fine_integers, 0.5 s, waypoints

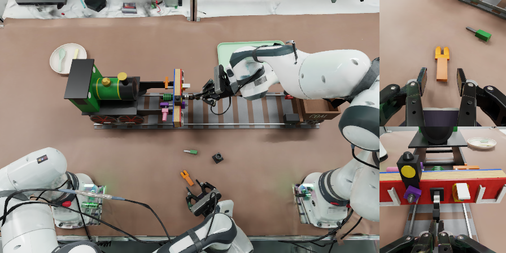R 389 -10 140, 2 81 -58, 100 -1 1, 4. L 12 15 30, 70 49 -52, 60 -80 6, 46. Camera -92 21 1039, 35 1 -94, 0 -100 -1
38906,-1043,13962,-16630,-16509,-8685,413,1210,1523,3047,-23839,-8419,-13735,4552

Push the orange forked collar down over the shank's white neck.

38613,-948,14347,-16456,-16445,-8675,392,3445,2906,1685,-23808,-8237,-13750,4554
